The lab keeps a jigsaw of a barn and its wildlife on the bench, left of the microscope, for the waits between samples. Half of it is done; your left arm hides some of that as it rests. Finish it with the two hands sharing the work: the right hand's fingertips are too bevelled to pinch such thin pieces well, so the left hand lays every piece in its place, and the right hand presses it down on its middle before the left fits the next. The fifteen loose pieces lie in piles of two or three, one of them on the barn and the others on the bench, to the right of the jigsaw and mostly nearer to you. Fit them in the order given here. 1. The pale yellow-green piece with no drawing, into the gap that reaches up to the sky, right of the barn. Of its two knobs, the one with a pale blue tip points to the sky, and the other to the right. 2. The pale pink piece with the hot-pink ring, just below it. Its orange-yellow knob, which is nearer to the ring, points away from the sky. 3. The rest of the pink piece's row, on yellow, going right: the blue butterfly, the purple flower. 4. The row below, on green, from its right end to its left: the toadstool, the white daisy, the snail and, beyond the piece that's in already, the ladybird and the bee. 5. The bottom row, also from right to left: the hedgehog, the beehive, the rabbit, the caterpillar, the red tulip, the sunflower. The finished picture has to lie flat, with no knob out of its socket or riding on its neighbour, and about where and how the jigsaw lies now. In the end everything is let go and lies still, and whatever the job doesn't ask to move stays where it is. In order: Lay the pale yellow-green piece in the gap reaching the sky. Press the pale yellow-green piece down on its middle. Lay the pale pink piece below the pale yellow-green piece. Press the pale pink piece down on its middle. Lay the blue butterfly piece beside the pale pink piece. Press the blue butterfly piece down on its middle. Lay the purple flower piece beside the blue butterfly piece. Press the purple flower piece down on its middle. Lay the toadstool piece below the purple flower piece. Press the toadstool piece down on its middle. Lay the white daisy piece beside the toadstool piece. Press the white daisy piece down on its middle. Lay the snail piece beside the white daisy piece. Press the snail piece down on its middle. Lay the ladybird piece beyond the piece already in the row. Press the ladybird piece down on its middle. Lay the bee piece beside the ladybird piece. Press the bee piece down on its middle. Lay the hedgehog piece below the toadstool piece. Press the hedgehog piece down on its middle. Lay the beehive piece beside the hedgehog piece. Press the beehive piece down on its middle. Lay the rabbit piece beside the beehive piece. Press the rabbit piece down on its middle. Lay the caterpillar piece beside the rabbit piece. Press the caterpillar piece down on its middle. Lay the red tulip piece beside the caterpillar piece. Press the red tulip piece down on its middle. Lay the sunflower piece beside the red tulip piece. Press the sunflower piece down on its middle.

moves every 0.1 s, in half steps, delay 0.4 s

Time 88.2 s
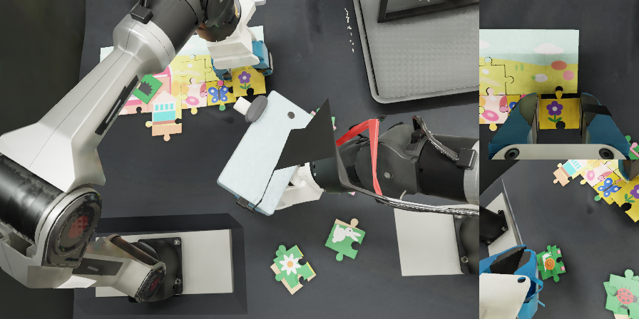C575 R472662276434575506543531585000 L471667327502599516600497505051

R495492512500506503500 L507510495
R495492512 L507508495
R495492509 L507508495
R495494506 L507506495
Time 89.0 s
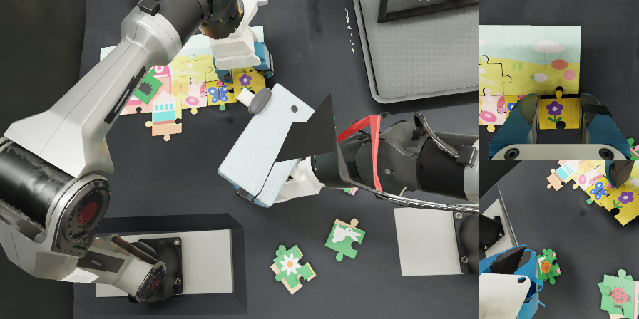C575 R471662279433574509546531583000 L472669326502599513600498506051

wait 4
L500506500496502499500
L502512501494502498500
L502514501493502499500
L499510504
L499504504
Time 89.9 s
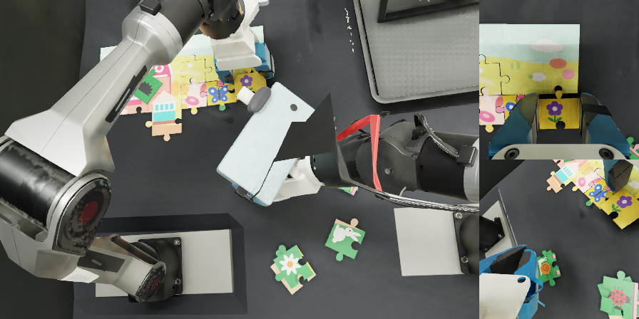C575 R471661279433574510546531583000 L472669326502599512600497505051

L499502504498500499500
L499500504
L499500504
L499500504
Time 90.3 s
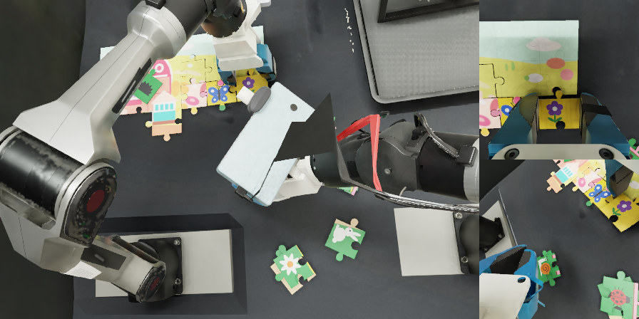C575 R471661279433574510546531583000 L473672326503600509600497504051

L499500504
hold
hold
hold
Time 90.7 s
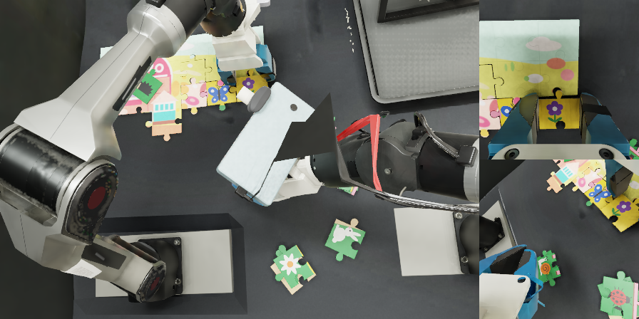C575 R471661279433574510546531583000 L472672326503600508600497504051

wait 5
L501492498504500501500
L503486497510502503500
L500486497509500502500
L500490497506500502500
L500498503503500500500
L499504504500500500500
L497504503497500500500
L499506504
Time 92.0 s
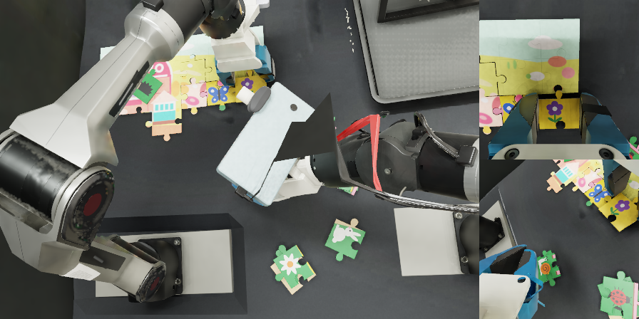C575 R471661279433574510546531583000 L472671326503600509600497504051

L499504502
L499504502497500500500
hold
hold
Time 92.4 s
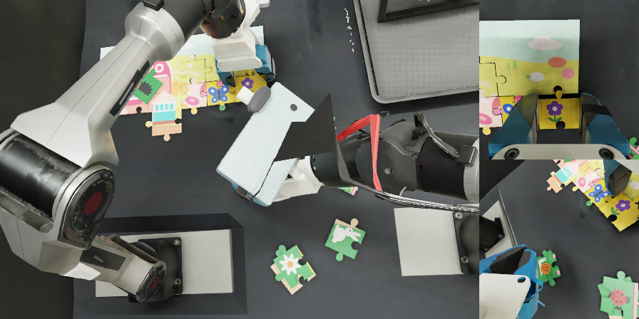C575 R471661279433574510546531583000 L472671326503600509600497504051

hold
hold
hold
hold
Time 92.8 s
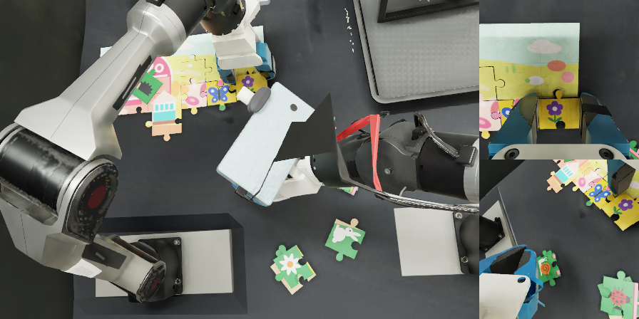C575 R471661279433574510546531583000 L472672327503600509600497504051

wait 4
L501494498504500501500
L503488497510502501500
L503488497510500501500
L501492498507500501500
L502498504503500500500
L499504507500500500500
L498506506497500500500
L498506506
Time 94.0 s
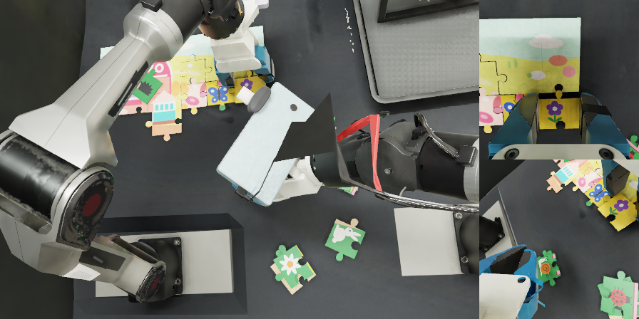C575 R471661279433574510546531583000 L472671325503600509600497503051

L497504503
L499504502497498500500
hold
hold
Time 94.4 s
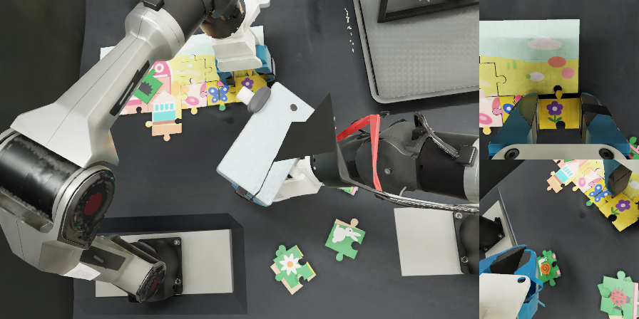C575 R471661279433574510546531583000 L472671326503600509600497503051

hold
hold
hold
hold
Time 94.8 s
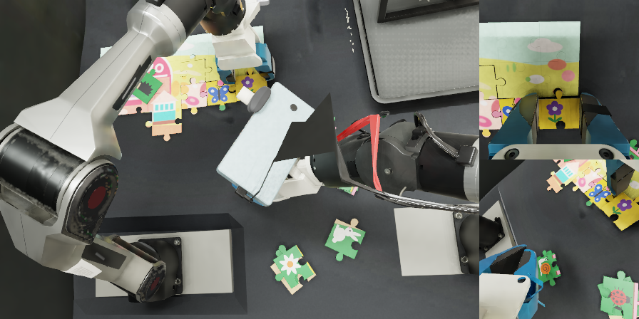C575 R471661279433574510546531583000 L472672327503600508600497504051

hold
hold
hold
hold
L500500500500500500514
L500502500500500500506
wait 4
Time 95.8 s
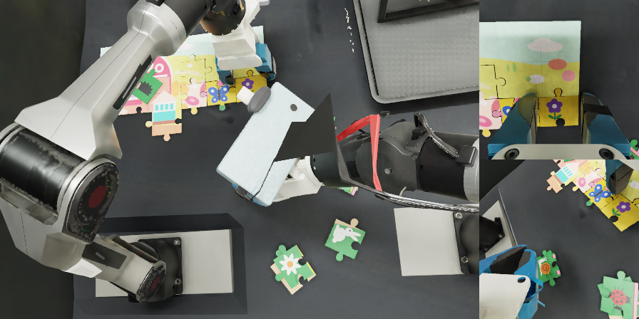C575 R471661279433574510546531583000 L472672326502600508600497504058

hold
L500498500
L500494500
L500486503503500497500
L501478506507500495500
L493464515511496493500
L483452520514494493500
L453450534514484493500
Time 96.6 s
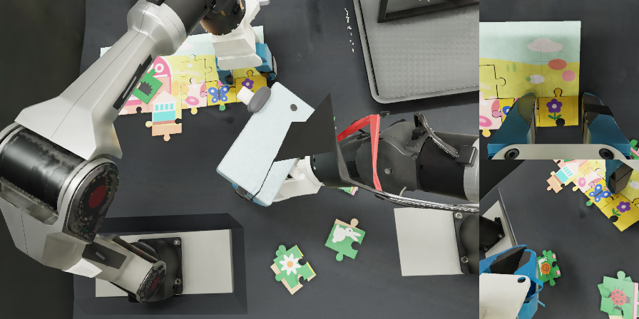C575 R471661279433574510546531583000 L472672327503600508600497504058

L429450545515476492500
L401456553515466492500
L386460556515462492500
L380466551514460493500
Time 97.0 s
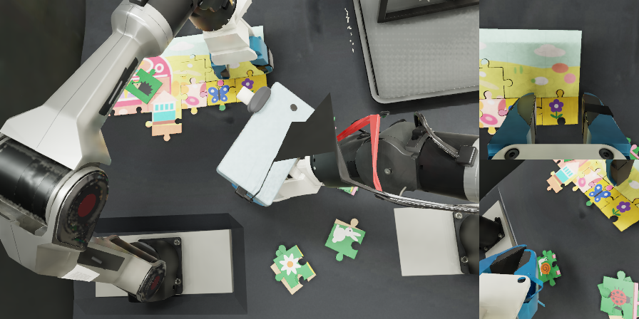C575 R471661279433574510546531583000 L470667329505599512600494507058

L375472547512460495500
L387478536511464496500
L398478532511468496500
L424480525513476497500
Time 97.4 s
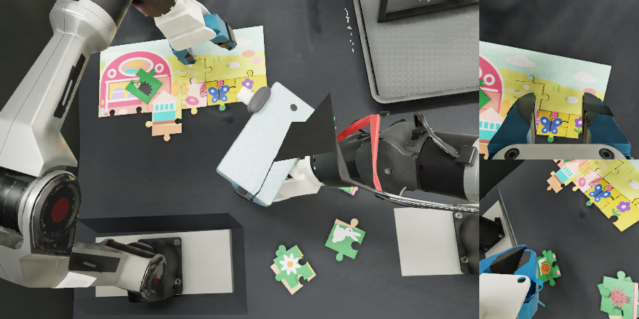C575 R471661279433574510546531583000 L454661336506598519596489526058

L446482520511484499500
L473484517508492499500
L489488509506496499500
L498490509
